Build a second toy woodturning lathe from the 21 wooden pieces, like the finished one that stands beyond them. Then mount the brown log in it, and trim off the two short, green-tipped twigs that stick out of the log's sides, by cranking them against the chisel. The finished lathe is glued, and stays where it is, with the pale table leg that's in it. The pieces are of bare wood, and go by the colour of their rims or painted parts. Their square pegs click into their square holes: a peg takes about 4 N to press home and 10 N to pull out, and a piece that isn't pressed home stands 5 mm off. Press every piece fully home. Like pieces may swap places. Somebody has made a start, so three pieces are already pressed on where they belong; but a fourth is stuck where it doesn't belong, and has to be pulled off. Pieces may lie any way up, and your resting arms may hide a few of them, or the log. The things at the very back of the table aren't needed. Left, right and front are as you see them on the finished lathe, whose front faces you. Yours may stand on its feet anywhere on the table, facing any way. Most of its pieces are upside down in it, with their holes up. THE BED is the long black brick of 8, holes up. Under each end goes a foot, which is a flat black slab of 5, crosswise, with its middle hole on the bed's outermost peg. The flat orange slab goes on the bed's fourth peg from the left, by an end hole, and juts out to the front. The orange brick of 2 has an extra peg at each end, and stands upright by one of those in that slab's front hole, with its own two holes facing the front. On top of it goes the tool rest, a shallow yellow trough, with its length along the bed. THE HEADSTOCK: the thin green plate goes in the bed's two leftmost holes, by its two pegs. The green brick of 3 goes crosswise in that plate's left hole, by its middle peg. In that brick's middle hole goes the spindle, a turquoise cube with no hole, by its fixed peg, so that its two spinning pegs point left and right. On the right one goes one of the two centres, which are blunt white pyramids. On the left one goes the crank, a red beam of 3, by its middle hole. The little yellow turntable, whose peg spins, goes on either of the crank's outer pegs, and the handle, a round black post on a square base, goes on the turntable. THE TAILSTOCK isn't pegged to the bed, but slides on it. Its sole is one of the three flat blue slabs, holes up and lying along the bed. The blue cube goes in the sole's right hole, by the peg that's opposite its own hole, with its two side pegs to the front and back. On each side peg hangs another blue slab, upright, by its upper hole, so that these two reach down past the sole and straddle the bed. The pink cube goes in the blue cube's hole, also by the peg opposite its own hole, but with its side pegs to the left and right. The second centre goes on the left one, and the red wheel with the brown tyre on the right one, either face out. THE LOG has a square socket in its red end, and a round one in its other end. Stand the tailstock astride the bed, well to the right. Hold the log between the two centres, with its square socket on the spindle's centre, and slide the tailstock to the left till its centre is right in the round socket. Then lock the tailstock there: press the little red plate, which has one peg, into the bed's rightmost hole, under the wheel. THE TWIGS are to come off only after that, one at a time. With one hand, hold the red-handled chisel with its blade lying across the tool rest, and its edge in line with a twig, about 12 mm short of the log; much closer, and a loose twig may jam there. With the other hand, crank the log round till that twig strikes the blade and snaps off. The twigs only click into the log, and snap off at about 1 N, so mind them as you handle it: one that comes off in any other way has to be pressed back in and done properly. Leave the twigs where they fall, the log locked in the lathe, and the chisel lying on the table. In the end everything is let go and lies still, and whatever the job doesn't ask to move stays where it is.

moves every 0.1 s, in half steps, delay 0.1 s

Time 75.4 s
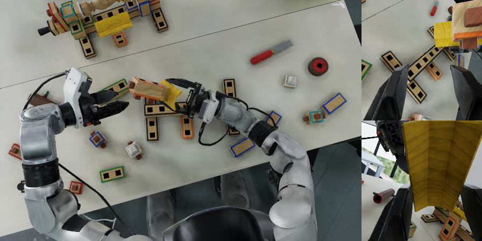C580 R491668300409463518534459585043e564674264 L469668296576553538564451440043e443647237

R498498473511494496490 L486538509498514543500
R493494453522486493490 L483536510498514543500
R488490438532480493490 L481534510498516545500
R489486436537478492490 L477530509499516545500
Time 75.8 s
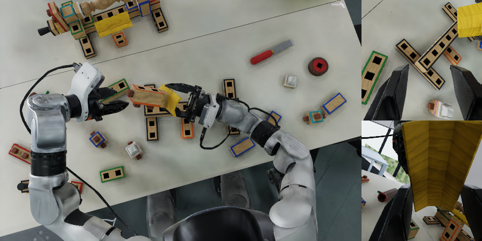C580 R491667295407465511528451583043e565673264 L468672297566569531567465435043e445644240

R489482436539476493490 L475530508499514545500
R490484440541478493490 L475528510500514543500
R491486442541478493490 L475524510500516543500
R494488447541478493490 L471524511499516545500
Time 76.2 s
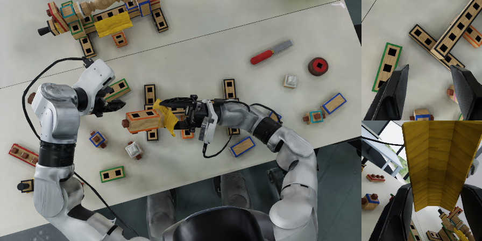C580 R489665283405471488513430570043e566671266 L465677299547585525566484427043e447642244

R495488452540478495490 L469522511499514545500
R497492452540478495490 L466520512499514545500e513478513
R499494454540478495490 L464518512499514545500e513478513
R500496457541478493490 L464522512499514545500
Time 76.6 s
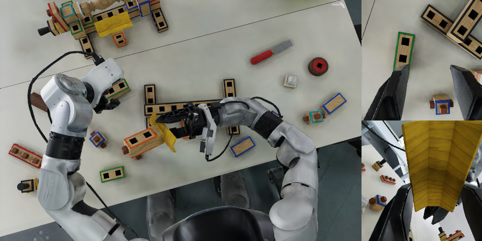C580 R488664275407480469501415552043e566668268 L460680301526594521561501421043e450640247

R501496461541480493490 L465526510498514545500
R503500464540480495490 L459520515499512547500
R502500466540480495490 L457518514501512548500
R504502468540480495490 L457536514501508539500
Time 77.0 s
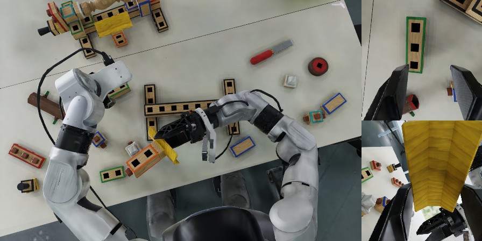C580 R489665268412494453491405529043e565665270 L456686302504598517552512415043e452639249

R505502470540480495490 L461554515500506533500
R507504473540480495490 L474540512501504521500
R508506477540480495490 L478514507503500513500
R509508480540480495490 L485498505502500507500
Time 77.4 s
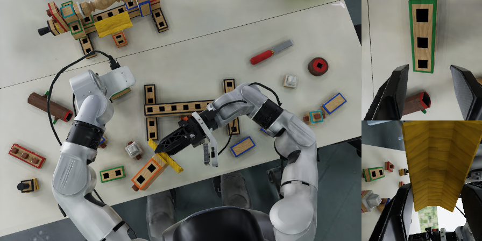C580 R490666262419511442485401503043e563662272 L453693303493598517547518413043e454642251

R508508483540480495490 L487498503501498506500
R508508485538480497490 L487496503501498506500
R507508487538482497490 L489496504
R508508492536482496490 L493496502
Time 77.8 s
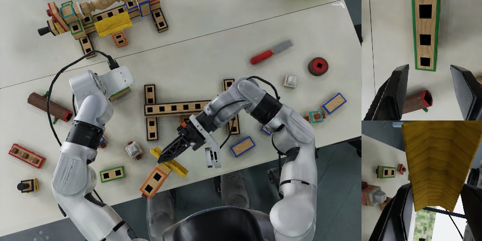C580 R492669259427528437483404477043e561658274 L452693303491598517546519413043e454642251

R508508494536482496490 L495496503
R509508498534484496490 L500496502
R508508500534484494490e493468511
R510506502534484494490e491466510
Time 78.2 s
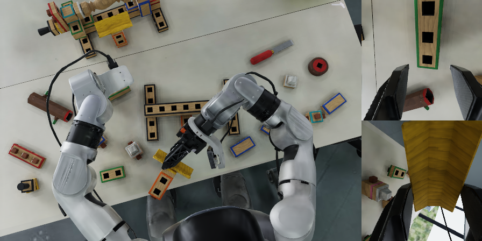C580 R494671258436545438483413454043e559655276 L451693304490598517546520414043e454642251

R510510502534484494490
R511514505532484493490
R510512509534484494490
R509508513536482494490
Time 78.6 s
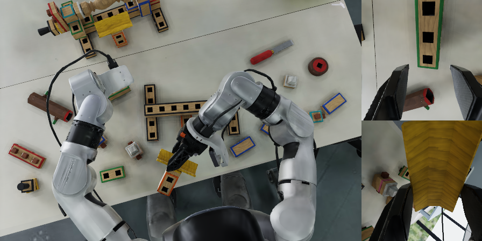C580 R496673259445561442485425435043e557649277 L451692304490598517546520414043e454642251

R511508515539482493490e488462505
R510508519541482491490e488458505
R513512524539484491490
R512512528537484490490
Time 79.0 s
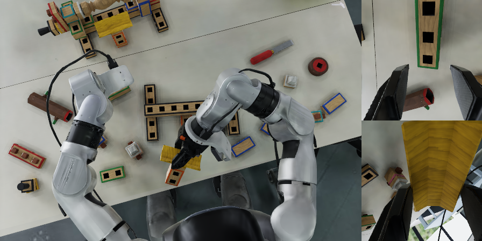C580 R499675262455576454491444417043e555643278 L451692304490598517546520414043e454642251

R511510531540484489490
R510508535540484487490
R514512536540486487490
R514510544540488487490
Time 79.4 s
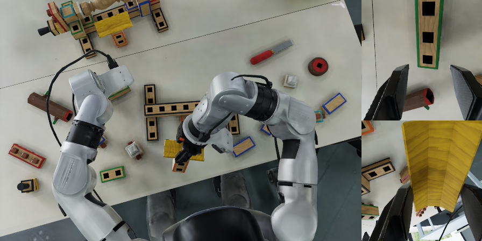C580 R500676266463587467497463407043e553638278 L451692304490598517546520414043e454642251

R514508546540486487490
R510506554542488487490
R508508553538490488490
R504506544529492491490
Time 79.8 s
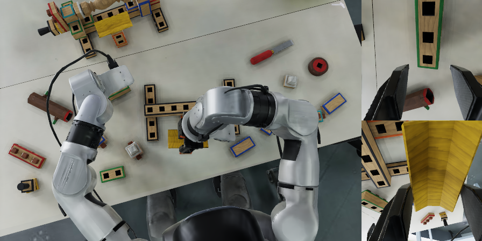C580 R503677274473595487505488401043e552632278 L451692304490598517546520414043e454642251

R502512533520496494490e499478496
R500516525513500497490e503480495
R496518518506500499490
R495516511
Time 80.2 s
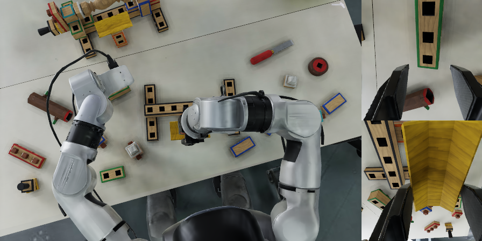C580 R504680278477597495509497400043e552630277 L451692304490598517546520414043e454642251

R495512513504500501490
R494514517506502501490
R496514516506502501490e501482496
R494510515506502501490e501476494
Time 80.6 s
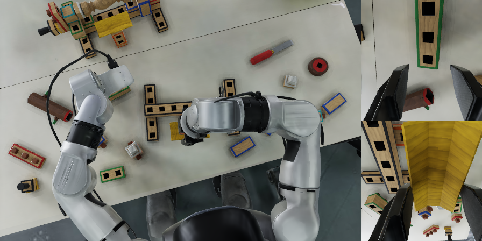C580 R503683279477597496509498400044e552630277 L451692304490598517546520414043e454642251

R496504507
R495504503
R495496505
R494494507
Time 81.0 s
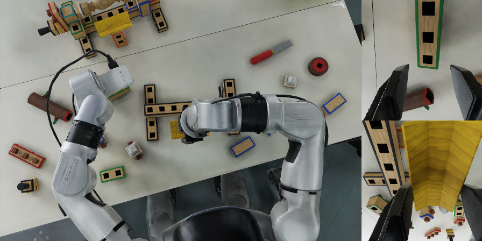C580 R504684280478597496509499400044e552628277 L451692304490598517546520414043e454642251

R494494507
R497496505
R497498503
hold
